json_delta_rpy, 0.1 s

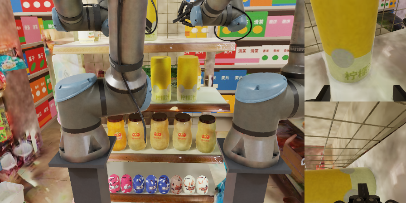R 552 -40 363, 44 81 -40, -11 -39 -91, 0. L 476 116 321, 79 -36 -50, -41 -91 0, 88. Camera -574 -11 380, 93 8 -36, 7 -100 -2

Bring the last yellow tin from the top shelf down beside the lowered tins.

{"right": {"position": {"x": 1.2, "y": 0.8, "z": -0.1}, "grip": 0.00}, "left": {"position": {"x": 0.7, "y": 1.6, "z": 0.3}}}
